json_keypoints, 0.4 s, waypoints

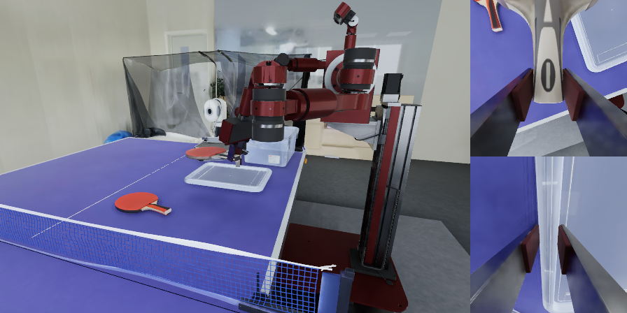R 497 -37 33, -2 10 -100, -1 100 10, 21. L 374 404 218, 27 -11 -96, -38 -93 0, 30. Camera 89 1238 482, 31 -91 -29, -95 -32 0
{"right": {"points": [498.7, -49.2, 152.8, 497.0, -57.9, 31.4, 496.7, -17.0, 35.4]}, "left": {"points": [341.7, 417.6, 332.3, 364.6, 381.0, 217.6, 383.3, 427.3, 217.4]}}

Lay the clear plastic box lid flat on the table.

{"right": {"points": [498.6, -49.5, 144.6, 496.9, -70.6, 21.8, 496.4, -4.4, 28.5]}, "left": {"points": [341.8, 417.6, 332.5, 370.4, 394.8, 217.7, 377.9, 413.3, 217.7]}}
